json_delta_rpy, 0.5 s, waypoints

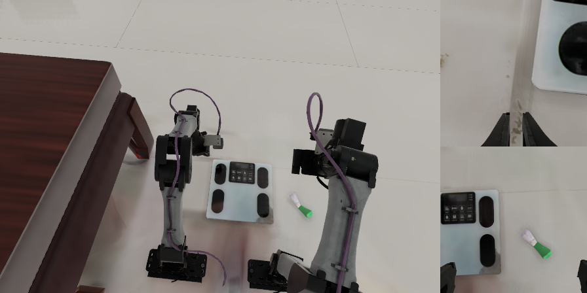R 273 -215 318, 48 1 -88, -2 -100 -1, 90. L 438 122 45, 2 -37 -93, -99 -13 3, 9. Camera -85 36 931, 54 3 -84, 9 -100 2

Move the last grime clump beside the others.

{"right": {"position": {"x": 0.0, "y": 0.2, "z": 0.1}, "rotation": {"roll": 0.0, "pitch": 0.0, "yaw": 0.1}}, "left": {"position": {"x": 66.0, "y": -8.4, "z": 21.8}, "rotation": {"roll": -2.5, "pitch": -1.3, "yaw": 44.6}, "grip": 0.06}}
